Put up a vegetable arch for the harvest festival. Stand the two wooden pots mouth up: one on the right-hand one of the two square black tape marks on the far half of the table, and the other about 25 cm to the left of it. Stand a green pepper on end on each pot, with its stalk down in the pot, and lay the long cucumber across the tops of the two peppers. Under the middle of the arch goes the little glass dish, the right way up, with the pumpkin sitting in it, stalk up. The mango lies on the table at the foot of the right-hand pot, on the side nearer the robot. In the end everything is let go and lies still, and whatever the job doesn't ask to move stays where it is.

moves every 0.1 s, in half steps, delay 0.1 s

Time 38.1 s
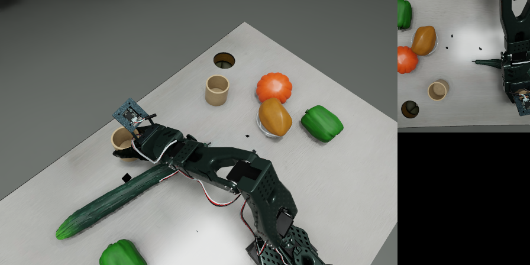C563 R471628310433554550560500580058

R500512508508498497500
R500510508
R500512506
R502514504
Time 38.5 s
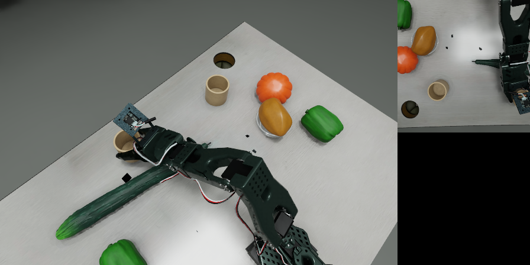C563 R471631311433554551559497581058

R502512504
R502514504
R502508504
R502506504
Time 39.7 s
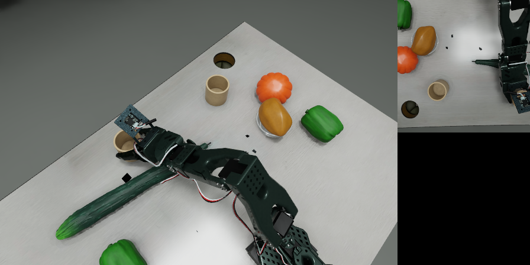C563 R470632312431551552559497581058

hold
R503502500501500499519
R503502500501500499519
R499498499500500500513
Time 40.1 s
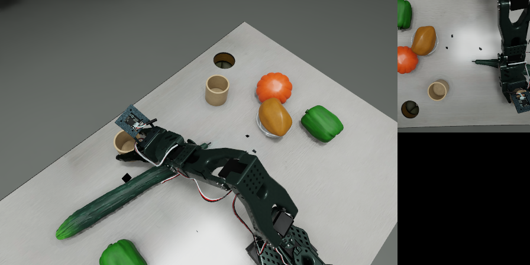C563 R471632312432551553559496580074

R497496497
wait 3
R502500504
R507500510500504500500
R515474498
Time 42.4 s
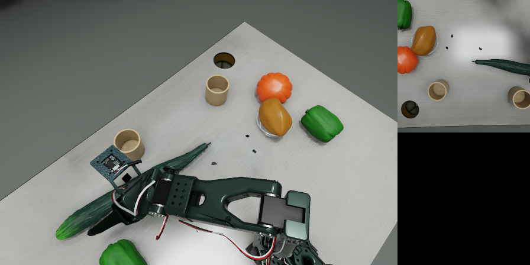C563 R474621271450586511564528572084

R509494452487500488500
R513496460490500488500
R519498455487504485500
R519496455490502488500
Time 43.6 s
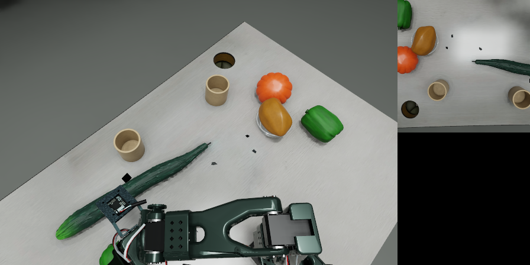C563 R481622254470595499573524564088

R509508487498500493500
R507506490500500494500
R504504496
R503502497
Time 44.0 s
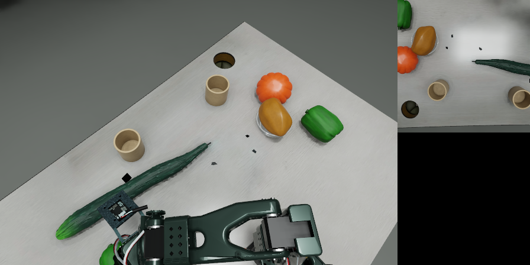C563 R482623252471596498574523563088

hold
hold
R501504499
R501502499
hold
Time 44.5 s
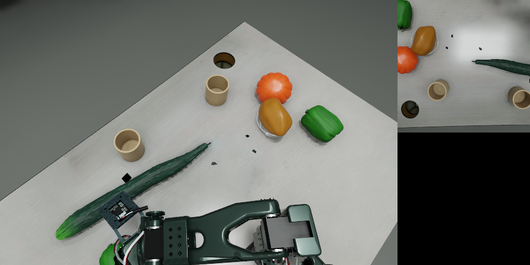C563 R482623252473596498574522563088

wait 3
R494526497
R487552493501498499500
R487558493500496497500
R484546494
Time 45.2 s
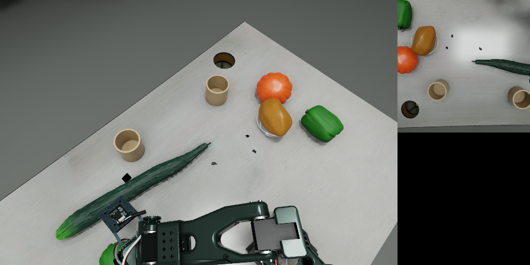C563 R480631251474596498574522564088

R486532495500498503500
R490524496
R493510496500498503495
R497504497500498503495
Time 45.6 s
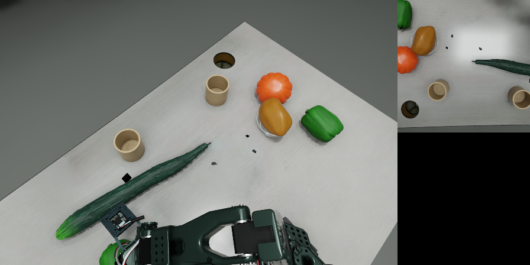C563 R479637250475597498573521565087

R496500499500498503493
R497498500500500503493
R497500500500500503493
R497500500500500503493
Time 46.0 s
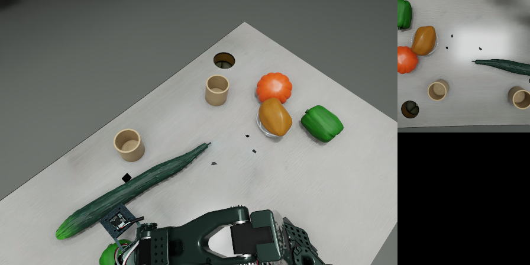C563 R479637250473596497573522565078

R497498500500500500493
R497500500500500500493
R500500500500500500493
R500500500500500500493
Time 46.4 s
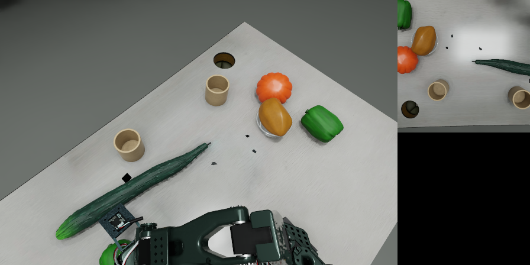C563 R478637250473596497573522565068

R500500500500500500493
R501500501500500500493
R501500501500500500495
R500500500500500500495
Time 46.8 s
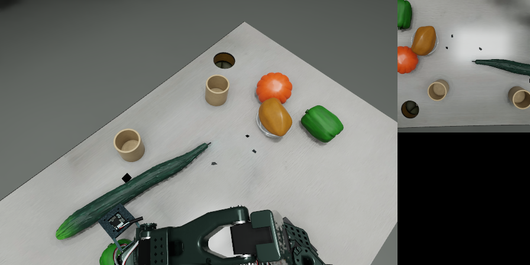C563 R478636250473596497573523565066

R497480500499500501507
R497462500
R500448500
R497436500
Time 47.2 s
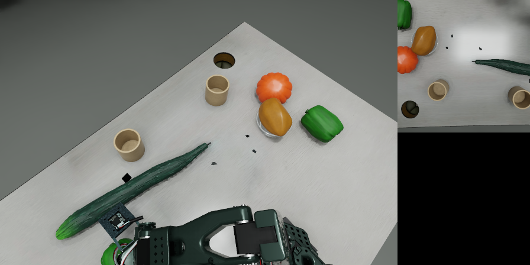C563 R479632250475597498573520565066

R497460500
R494484500
R497496500
R497496500
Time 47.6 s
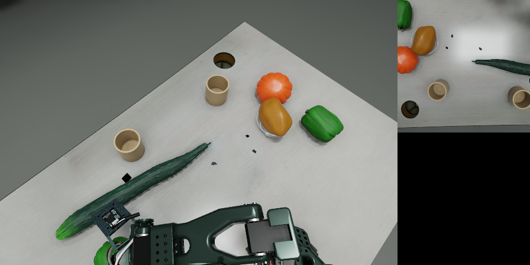C563 R479627250474596497573522565066

R497496500
hold
hold
hold
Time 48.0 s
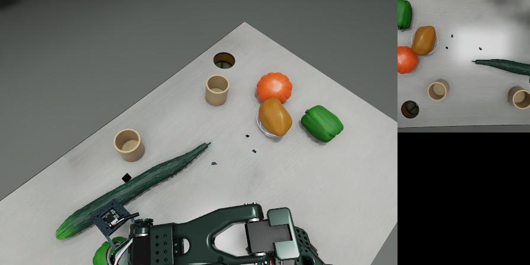C563 R479626250473596497573522565066

R488494522499512510500
R475490545498524517500
R474490558496530519500
R480494557496532519500
R481494559496534519500
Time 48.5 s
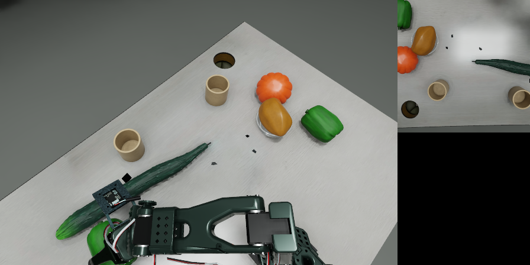C563 R473624260461592502580533550066

R484492559495534517500
R488492557495534517500
R491494557495534517500
R495496555494534516500
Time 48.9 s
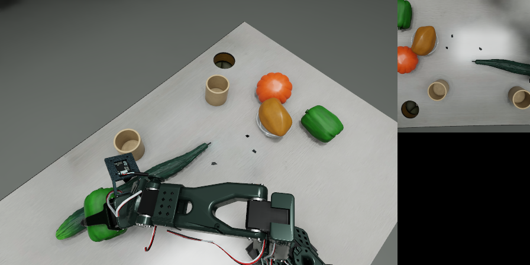C563 R470622272451587510585545528066

R496498554494534516500
R499498551494534516500
R502498551492534514500
R505496551491534516500
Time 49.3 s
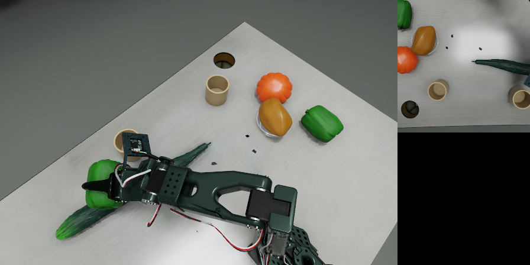C563 R470620282444580519582557504066

R505494551492534517500
R506494546492532517500
R508494548491534519500
R510496545489534517500
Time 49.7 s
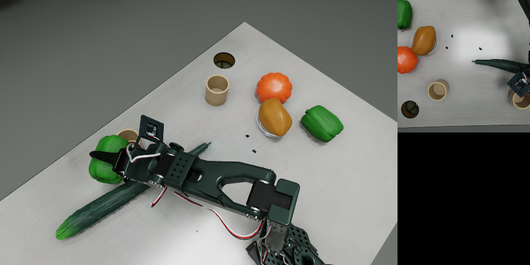C563 R470618293439574529572567481066

R513496545489532517500
R513496545491532519500
R514496543491532519500
R516494542489530520500
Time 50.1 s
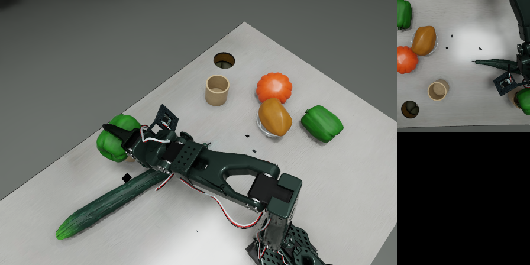C563 R473617302437567539555574460066

R517496540489530520500
R519496539489530520500
R520496537489530520500
R521496539488530522500
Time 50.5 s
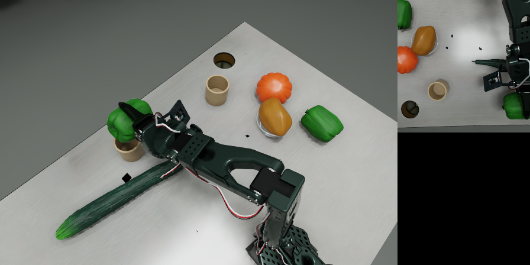C563 R476615310436561548532577445066

R523496537488530522500
R524496536490530523500
R524496536490528523500
R525496534490528523500
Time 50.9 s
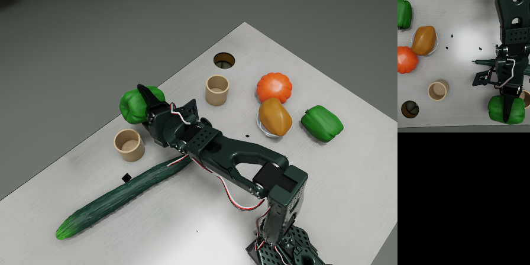C563 R480613318438554557505575434066

R525496534491528524500
R527496533491528524500
R530498533488528525500
R531496531490526526500
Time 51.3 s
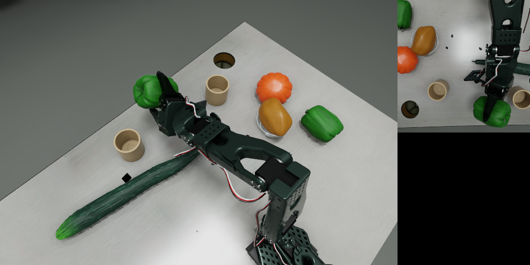C563 R485612324441547565478568430066

R531496531491526527500
R529498527491524527500
R531498528491524527500
R532498527491524527500
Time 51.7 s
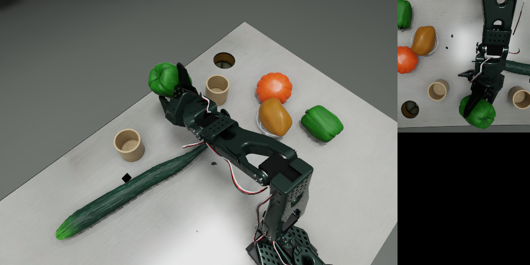C563 R491610331445540573452556433066

R534496526493524529500
R535498524493524529500
R536500525493524529500
R538502524494522530500
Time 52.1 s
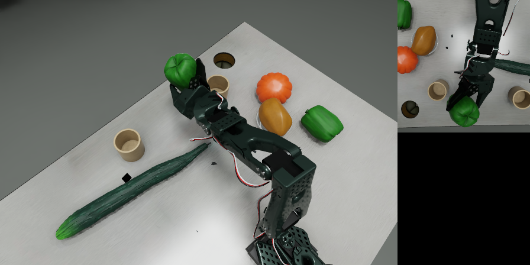C563 R498609336450533580430539441066

R536502523494522530500
R536504520494522530500
R539504520496522531500
R523504510498512517500
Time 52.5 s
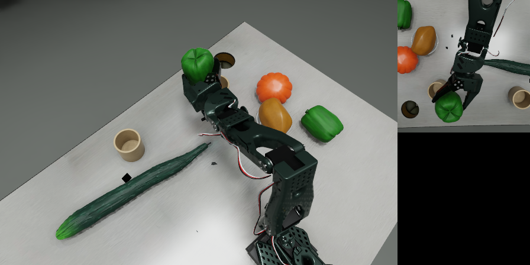C563 R505609341457525587414518452066

R520506508498510514500
R523506510498512520500
R526508510496512519500
R516506504498508511500
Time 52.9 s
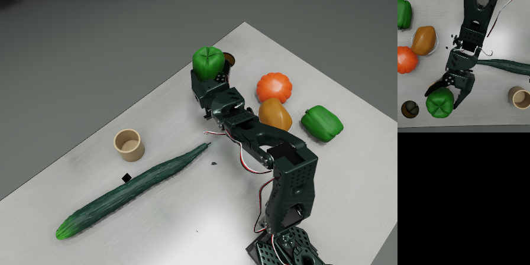C563 R509610343461522589409507459066

R511508502499504507500
R513512504499506507500
R514514502499506507500
R514512502499506507500
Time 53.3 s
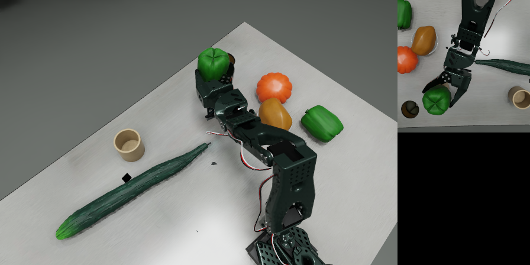C563 R511611344463520591408502462066

R511514502499506507500
R511512502500504506500
R507506501
R504502501
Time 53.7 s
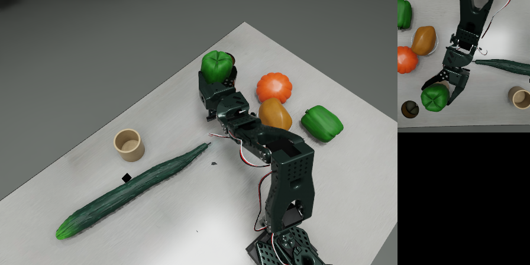C563 R512613344464519591407499464066

hold
hold
R504502498
R504502498
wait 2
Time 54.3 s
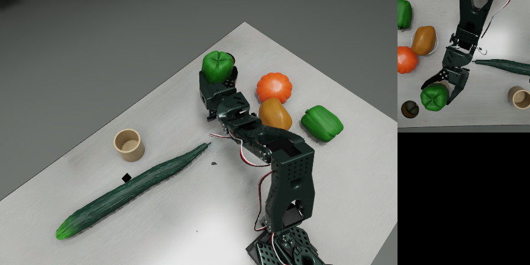C563 R513613344464519592407499464066

hold
R503500506501502501500
R507500510503504503500
R507506510
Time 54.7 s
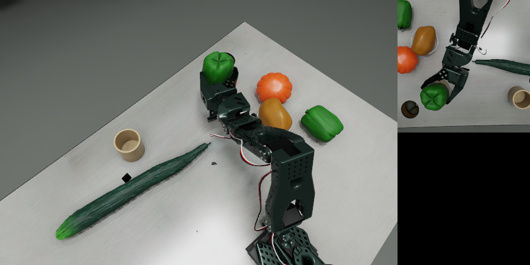C563 R514615344466520592406498465066

R506504508
R502502504
R500504503
R500508503
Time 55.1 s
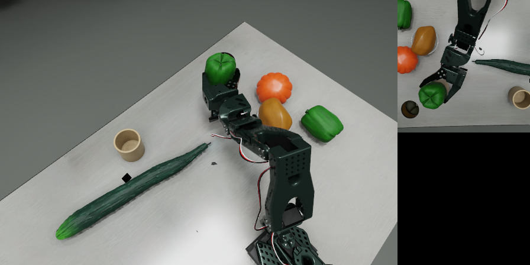C563 R514616345467518592406498466066

R500508503
R501506501
R500504500
R500506500
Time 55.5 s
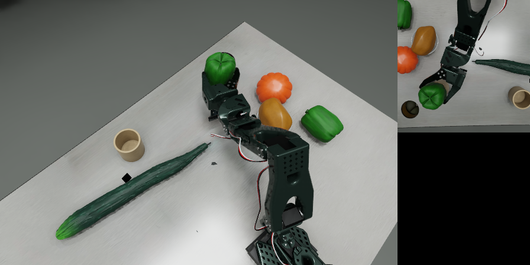C563 R514616346466516593406498466066

R500506500
R500504500
R500504500
R500506500
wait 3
R500502500500500500519
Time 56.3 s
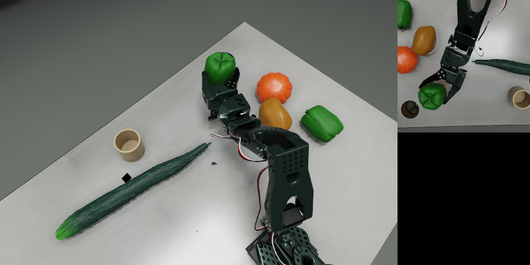C563 R514616346466516593406498466066

R500500500501500499519
R500496500501500499513
R500492500
R500494500
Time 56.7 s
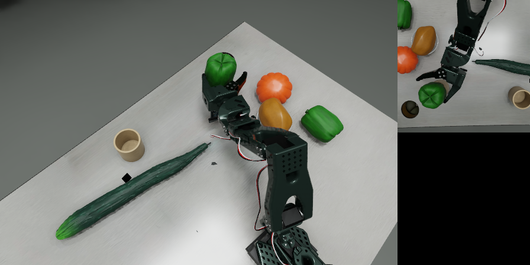C563 R514617346467518593406498466084

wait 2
R489498498501496501500
R479498494501494501500
R488474478
R500448465499496499500
R520434469490502491500
